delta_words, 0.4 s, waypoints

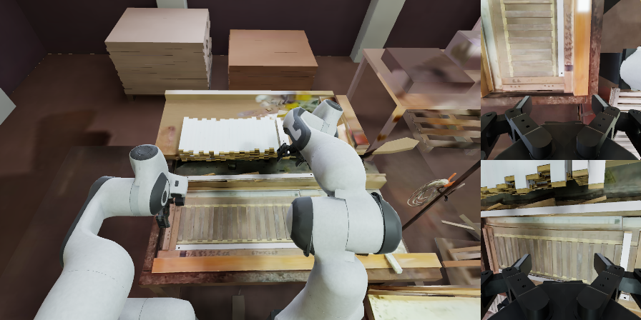R 225 839 673, -32 95 -1, 95 32 2, 85. L -235 810 409, 0 100 -2, 2 -2 -100, 85. Camera 1126, 2 78 63, 100 -2 0

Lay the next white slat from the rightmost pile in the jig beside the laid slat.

R left 13 up 6 away 100 tipleft 7 open 1
